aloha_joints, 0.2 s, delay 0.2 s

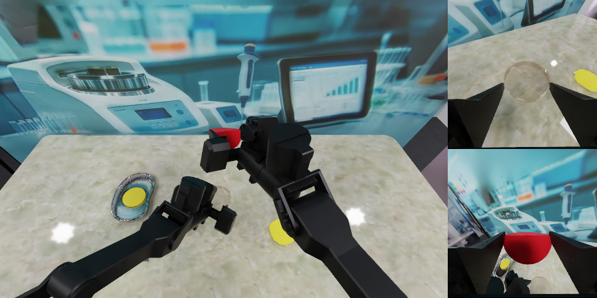R joints 25 73 69 -2 -6 16, 381 -22 370, 85 51 -11, 47 -84 -28, 75. L joints -29 88 47 3 0 0, 371 18 101, 69 -37 -62, -48 -88 -1, 75. Camera 13 -18 701, 69 1 -72, 1 -100 0
[-0.510, 1.541, 0.824, 0.045, -0.009, 0.001, 0.87, 0.442, 1.274, 1.200, -0.037, -0.097, 0.280, 0.87]

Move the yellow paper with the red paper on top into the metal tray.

[-0.667, 1.607, 0.610, 0.375, -0.008, 0.000, 0.79, 0.442, 1.274, 1.200, -0.037, -0.097, 0.280, 0.84]
